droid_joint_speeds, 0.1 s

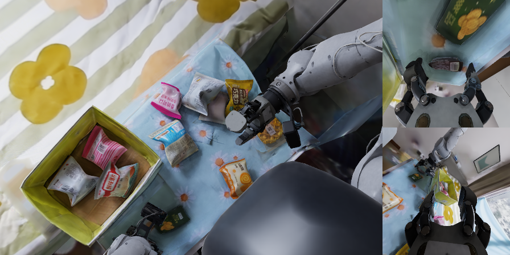R joints -157 34 102 -101 -69 34 -67, 264 -153 256, 0 100 -1, 58 1 82, 58. L joints 15 -40 34 -113 35 10 -50, 212 224 15, 1 0 -100, -94 -34 0, 97. Camera 223 29 1179, 14 -12 -98, -66 -75 0

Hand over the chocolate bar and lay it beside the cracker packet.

[0.00, 0.00, 0.00, 0.00, 0.00, 0.00, 0.00, 0.52, -0.30, 0.27, -0.03, -0.44, -0.07, -0.04, -0.26, 0.20]
